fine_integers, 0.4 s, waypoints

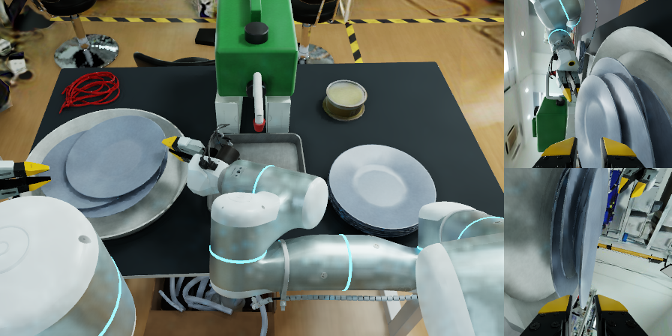R 726 207 103, 50 82 -28, -6 36 93, 24. L 638 469 114, 39 -89 -22, -14 18 -97, 23. Camera 57 38 845, 63 -2 -78, -2 -100 1
72552,20689,10274,3415,21779,15218,2369,63754,46857,11394,-5315,22362,-18064,2321

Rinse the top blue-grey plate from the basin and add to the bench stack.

72907,21781,9912,3327,21795,15240,2398,63755,46857,11394,-5342,22368,-18061,2376
